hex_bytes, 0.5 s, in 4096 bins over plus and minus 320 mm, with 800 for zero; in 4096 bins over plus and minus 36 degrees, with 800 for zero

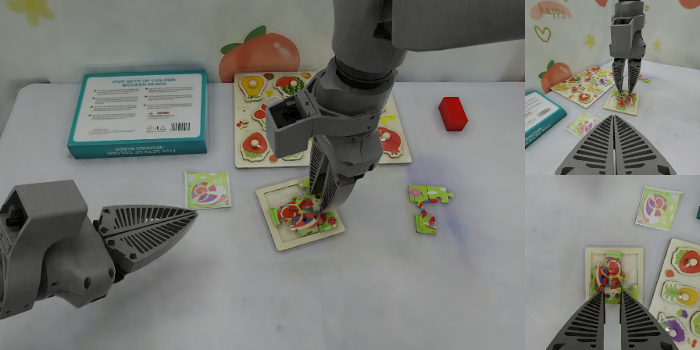R 103 554 319, -2 100 -5, -32 4 95, 26. L -81 485 244, 72 48 51, 58 0 -82, 0. Camera 584, 2 84 54, 100 -3 0

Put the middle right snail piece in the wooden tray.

80380080F800800800CCD800800800800800800FFF
